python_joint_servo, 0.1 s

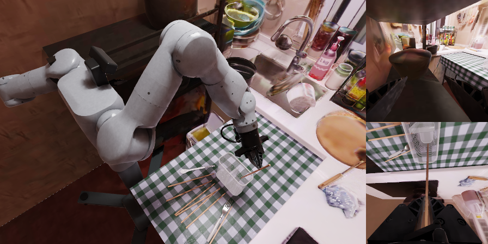R joints -132 90 76 -105 65 27 40, 354 -444 285, -10 -70 -70, 99 -13 -1, 5. L joints 160 -58 -135 -108 -50 -14 -45, 250 406 210, 90 -36 -26, -37 -93 0, 83. Camera -65 -520 966, 39 48 -79, 78 -63 0
right.servo_j([-2.298, 1.569, 1.329, -1.824, 1.133, 0.480, 0.700])
right.gripper.move(0.005)
left.servo_j([2.790, -1.008, -2.362, -1.879, -0.868, -0.251, -0.785])
left.gripper.move(0.083)

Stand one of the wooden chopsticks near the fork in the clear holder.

right.servo_j([-2.363, 1.607, 1.350, -1.788, 1.115, 0.489, 0.719])
right.gripper.move(0.000)
